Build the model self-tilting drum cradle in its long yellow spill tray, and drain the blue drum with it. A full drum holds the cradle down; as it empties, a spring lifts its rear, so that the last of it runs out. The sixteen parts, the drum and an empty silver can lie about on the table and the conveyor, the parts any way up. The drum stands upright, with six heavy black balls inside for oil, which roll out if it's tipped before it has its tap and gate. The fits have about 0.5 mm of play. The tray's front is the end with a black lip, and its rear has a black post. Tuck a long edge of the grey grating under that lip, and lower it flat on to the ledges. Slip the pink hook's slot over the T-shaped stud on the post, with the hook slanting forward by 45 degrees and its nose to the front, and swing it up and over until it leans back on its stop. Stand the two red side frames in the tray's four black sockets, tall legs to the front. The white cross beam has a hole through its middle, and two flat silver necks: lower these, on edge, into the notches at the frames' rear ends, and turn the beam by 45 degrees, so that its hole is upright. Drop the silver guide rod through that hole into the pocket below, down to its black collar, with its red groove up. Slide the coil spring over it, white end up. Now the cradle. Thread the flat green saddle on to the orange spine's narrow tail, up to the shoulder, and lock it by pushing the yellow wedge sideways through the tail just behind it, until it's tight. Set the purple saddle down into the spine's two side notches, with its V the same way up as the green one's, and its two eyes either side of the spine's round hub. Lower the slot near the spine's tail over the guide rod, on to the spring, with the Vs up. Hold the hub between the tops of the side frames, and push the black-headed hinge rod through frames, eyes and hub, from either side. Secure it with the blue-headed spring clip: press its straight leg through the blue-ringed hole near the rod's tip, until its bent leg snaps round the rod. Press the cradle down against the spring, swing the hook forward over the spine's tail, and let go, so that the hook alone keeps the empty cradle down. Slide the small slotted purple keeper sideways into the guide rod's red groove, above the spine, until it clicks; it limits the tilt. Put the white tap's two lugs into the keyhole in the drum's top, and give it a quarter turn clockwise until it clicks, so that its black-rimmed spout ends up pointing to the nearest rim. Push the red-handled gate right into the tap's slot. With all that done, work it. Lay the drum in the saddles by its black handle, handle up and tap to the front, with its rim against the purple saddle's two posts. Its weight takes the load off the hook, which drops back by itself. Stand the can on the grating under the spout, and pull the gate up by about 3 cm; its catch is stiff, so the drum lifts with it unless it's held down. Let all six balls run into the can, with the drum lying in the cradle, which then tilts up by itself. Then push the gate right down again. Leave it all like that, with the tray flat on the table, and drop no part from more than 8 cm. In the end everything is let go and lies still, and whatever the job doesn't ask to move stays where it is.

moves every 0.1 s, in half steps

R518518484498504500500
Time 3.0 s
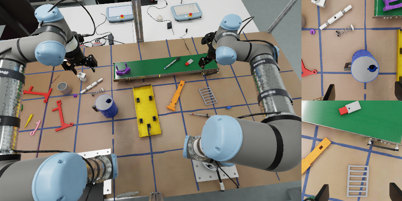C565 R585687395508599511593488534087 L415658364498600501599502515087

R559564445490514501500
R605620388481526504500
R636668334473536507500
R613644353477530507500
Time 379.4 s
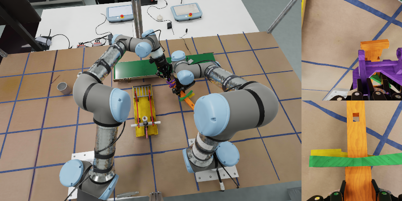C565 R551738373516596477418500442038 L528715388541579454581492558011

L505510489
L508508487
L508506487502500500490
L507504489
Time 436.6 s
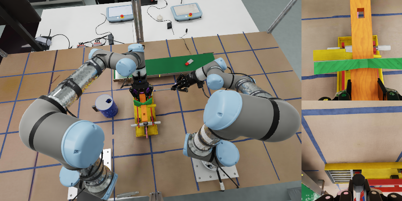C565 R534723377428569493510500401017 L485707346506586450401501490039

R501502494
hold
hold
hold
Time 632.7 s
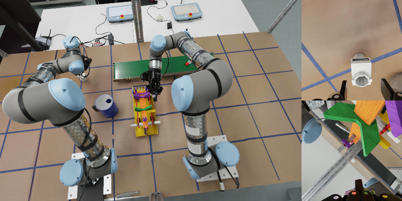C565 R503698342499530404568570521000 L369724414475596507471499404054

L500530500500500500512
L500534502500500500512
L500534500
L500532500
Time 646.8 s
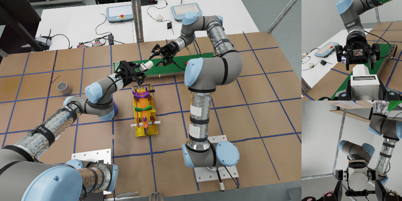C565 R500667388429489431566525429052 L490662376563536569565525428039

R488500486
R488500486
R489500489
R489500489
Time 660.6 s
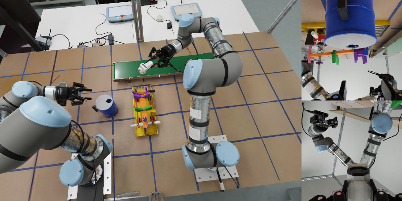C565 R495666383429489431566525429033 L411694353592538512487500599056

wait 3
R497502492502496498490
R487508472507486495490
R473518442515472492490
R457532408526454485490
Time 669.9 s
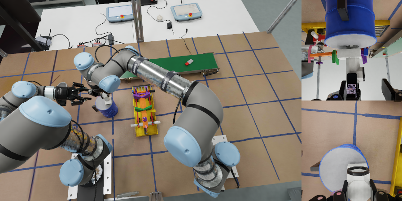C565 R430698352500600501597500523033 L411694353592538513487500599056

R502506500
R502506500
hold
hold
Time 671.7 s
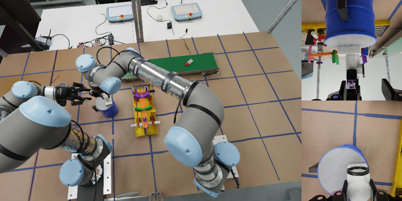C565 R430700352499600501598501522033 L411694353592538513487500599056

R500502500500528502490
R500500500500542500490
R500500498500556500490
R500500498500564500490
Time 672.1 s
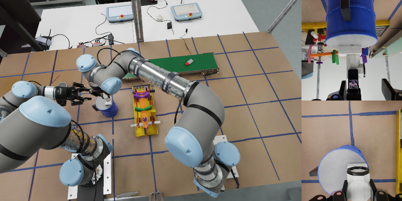C565 R430700352498600501599501510033 L411694353592538513487500599056

R500500498500568500490
R500500498500568500490
R498500498498570500490
R498500498498570500490
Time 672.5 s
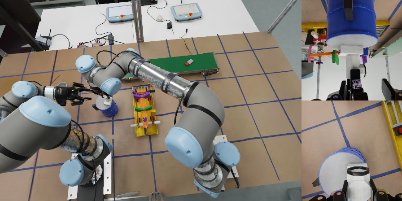C565 R430700352499600502598502482033 L411694353592538513487500599056

R498500498498570500490
R498500498498570500490
R498500498500570500490
R498502498500570500490
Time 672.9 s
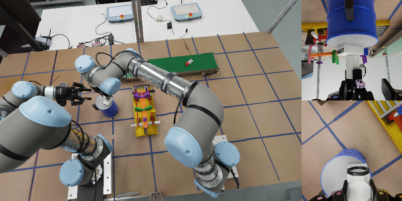C565 R430700352499600501587501451033 L411694353592538513487500599056

R498500498500570500490
R498500498500570500490
R498500498498570500490
R498500498498570500490
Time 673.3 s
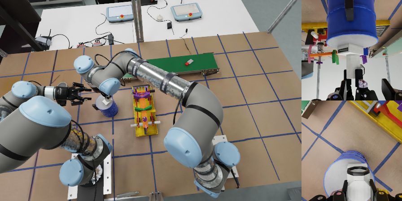C565 R430700352500600502569501428033 L411694353592538513487500599056

R498500500498570500490
R498500500498570500490
R498500500500570500490
R498500498500570500490
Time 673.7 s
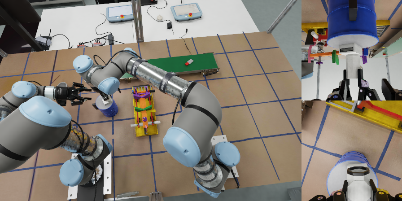C565 R430700352500600501545501411033 L411694353592538513487500599056

R498500498500570500490
R498500498500570500490
R498500498500554500490
R498500500500536500490
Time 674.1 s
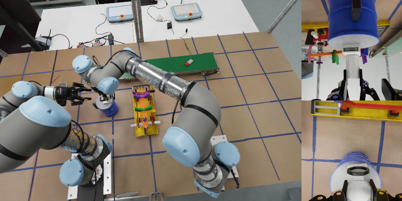C565 R430700352500600501519501402033 L411694353592538513487500599056

R498500500500522500490
R498500500500510500490
R498500498
R498500498
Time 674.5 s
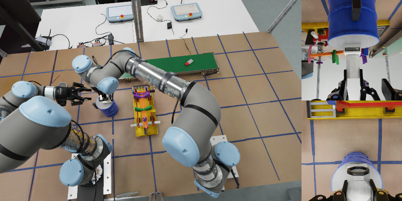C565 R430700352500600501513501401033 L411694353592538513487500599056

hold
hold
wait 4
R500500500500510500490
R500500498500520500490
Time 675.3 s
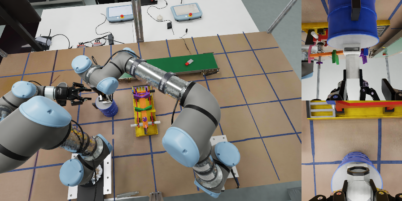C565 R430700352500600501512501401033 L411694353592538513487500599056

R500500498500530500490
R500500500500534500490
R500500500500528500490
R500500500500520500490
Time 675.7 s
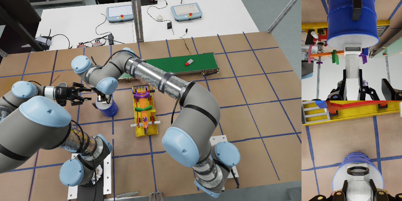C565 R430700352500600501499501400033 L411694353592538513487500599056

R500500502500512500490
R500500502500506500490
hold
hold
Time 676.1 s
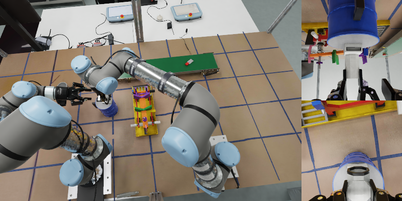C565 R430700352500600501496501400033 L411694353592538513487500599056

hold
R500500500500500500528
R500500498500500500528
R500500498500500500528
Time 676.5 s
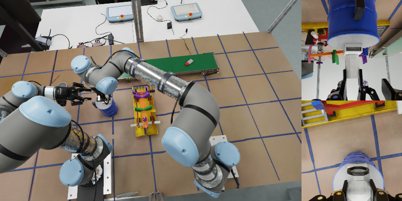C565 R430700352500600501496501400036 L411694353592538513487500599056

R500500498500500500528
R500488498500500500521
R500476498500500500506
R500464498
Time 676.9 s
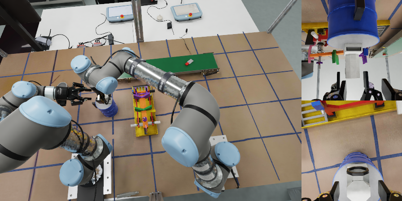C565 R430700351501600501495501400060 L411694353592538513487500599056

R498454498
R498448498
R498446498
R500450498
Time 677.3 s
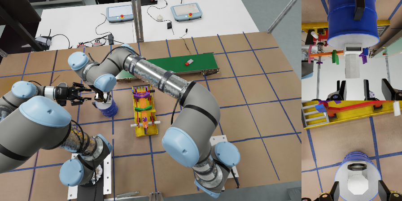C565 R430695351501600501495501400060 L411694353592538513487500599056

R500462498
R500472498
R500482498
R500488500
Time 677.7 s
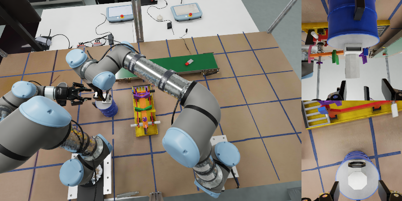C565 R430691351501600501495501400060 L411694353592538513487500599056

R500492500
R500494500
R500494500
R500496500
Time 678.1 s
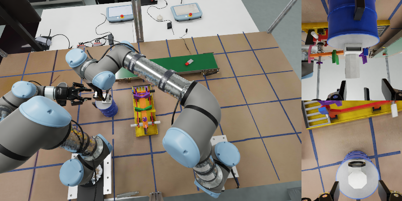C565 R430691351501600501495501400060 L411694353592538513487500599056

hold
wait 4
R514500520500498500500
R548498568500492500500
R595496631500486500500
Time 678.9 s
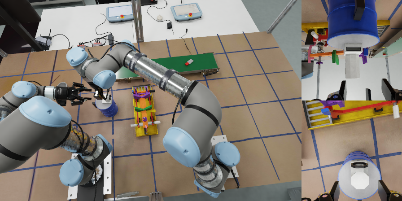C565 R432690354500600501497501400060 L411694353592538513487500599056

R641494681500480500500
R663492698500478500500
R634494656500484500500
R612496621500486500500
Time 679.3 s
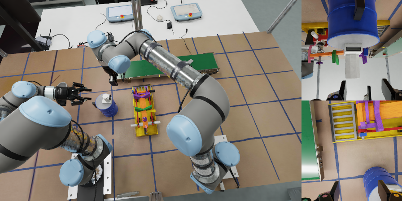C565 R448689375500600501505501400060 L411694353592538513487500599056

R571498573500492500500
R543500544
R523500523
R513500512
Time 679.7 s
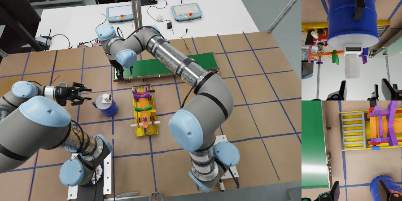C565 R455689382500600501508501400060 L411694353592538513487500599056

R507500505
R504502502
hold
hold
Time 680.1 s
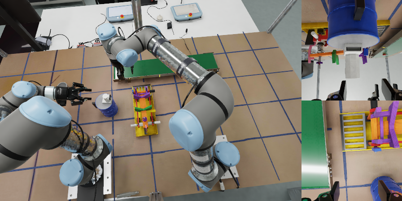C565 R455689383500600501508501400060 L411694353592538513487500599056

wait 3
R503500504
R516506518500496500500
R537514541500492500500
R564522566498486498500
R594532590498480500500
R623540612498476500500
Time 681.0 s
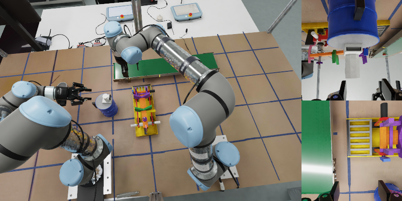C565 R462691390500600501513501401060 L411694353592538513487500599056

R651550630498472500500
R678556639498468500500
R704560644498464500500
R664548611500472500500
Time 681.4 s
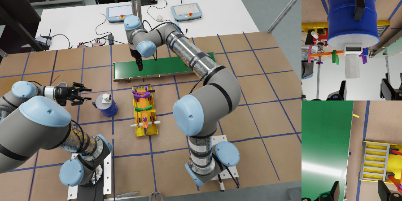C565 R482698406500600500525500403060 L411694353592538513487500599056

R678550607500470500500
R693552605500468500500
R719558606500464500500
R677548581500470500500
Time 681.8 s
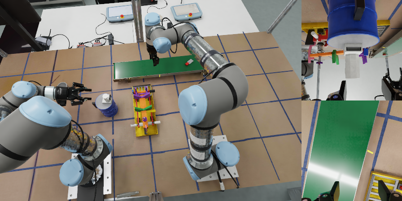C565 R505704419500600500538500407060 L411694353592538513487500599056

R690550576500468500500
R699550567500468500500
R716554563500466502500
R725554554500466502500
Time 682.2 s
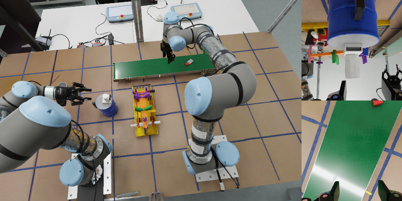C565 R525710427500600500548500412060 L411694353592538513487500599056

R718552543500466502500
R699548533500470500500
R675542522500472500500
R641534514500478500500
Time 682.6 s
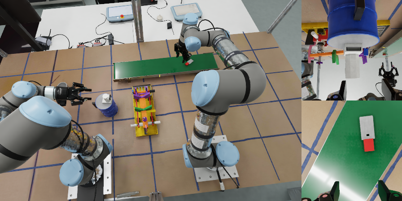C565 R553716432500600500561500421060 L411694353592538513487500599056

R604524509500484500500
R566516504502490500500
R538508503
R520504500
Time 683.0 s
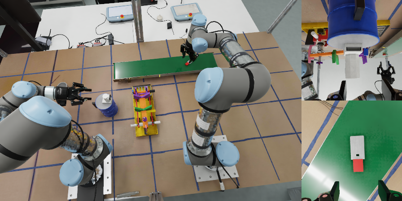C565 R563719433500600500565500424060 L411694353592538513487500599056

R508502501
R504500500
hold
hold
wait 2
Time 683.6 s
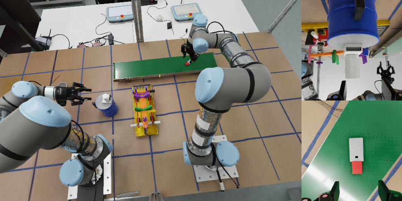C565 R563719433500600500565501424060 L411694353592538513487500599056

R502512502498500500488
R503520504498500500488
R505530505498500500488
R507536507
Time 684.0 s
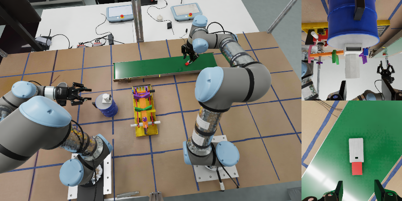C565 R564720433500600500565500424049 L411694353592538513487500599056

R507536507
R505536505
R505534505
R505530505
